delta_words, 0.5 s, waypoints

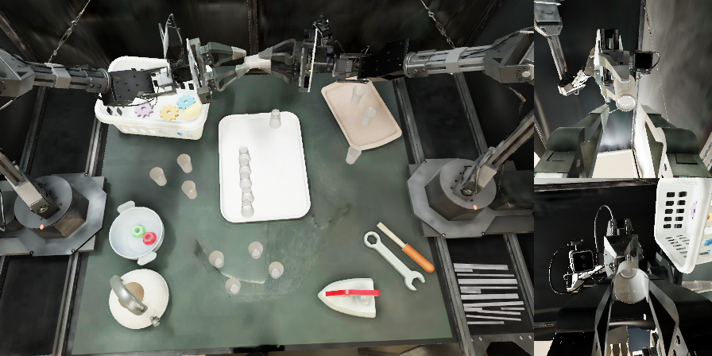R -5 596 543, -99 4 15, 3 100 -1, 32. L -50 587 534, 97 -16 18, -18 1 98, 45. Camera 842, 0 91 41, 100 0 0

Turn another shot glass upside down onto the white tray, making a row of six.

R left 8 up 7 near 4 tipaway 1 ccw 1 tipleft 2 close 6 L right 5 away 3 tipaway 0 open 1
